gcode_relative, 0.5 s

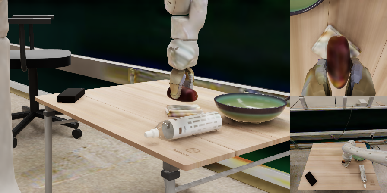R 550 -120 61, 0 1 -100, -100 -8 0, 43. Camera -315 -1005 323, 62 76 -21, 77 -63 0

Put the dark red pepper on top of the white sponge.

G91 G1 X3.7 Y-6.5 Z-14.3 A0.0 B0.0 C0.0 S0.0
